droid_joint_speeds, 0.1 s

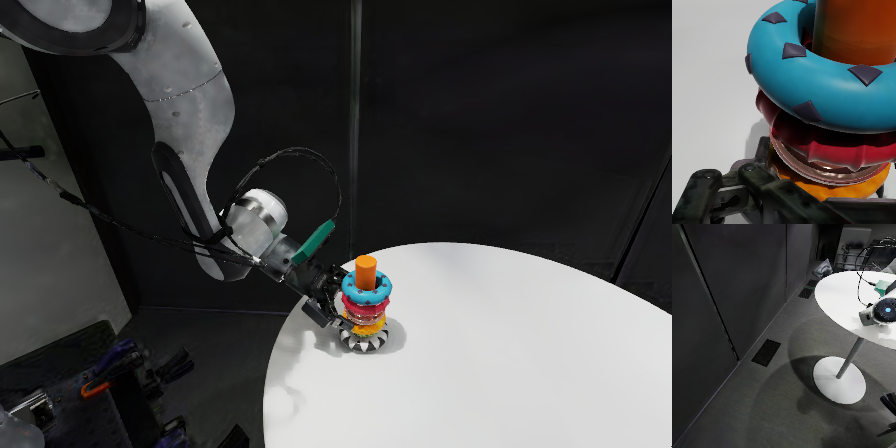R joints -2 36 4 -124 -102 123 -22, 572 -150 59, 36 -79 -49, -91 -42 0, 88. Camera 186 -484 542, 61 63 -47, 72 -70 -1

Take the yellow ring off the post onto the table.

[0.00, 0.00, 0.01, -0.01, 0.00, -0.01, 0.00, 0.00]
